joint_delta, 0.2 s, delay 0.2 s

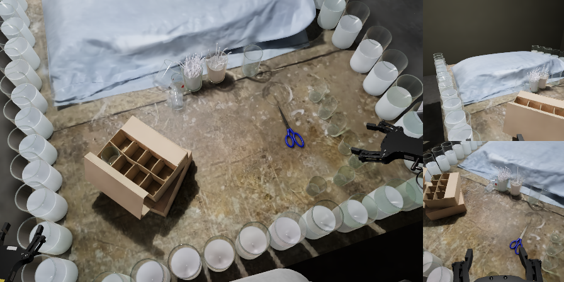R joints -49 54 80 -120 46 55 67, 321 -367 373, 65 52 -55, 58 -81 -8, 70. L joints 31 27 -56 -117 -31 30 -58, 363 427 294, 90 -36 -26, -37 -93 0, 70. Camera 119 56 1093, 38 -11 -92, -29 -96 0

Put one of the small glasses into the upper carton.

R614570295510494446461500
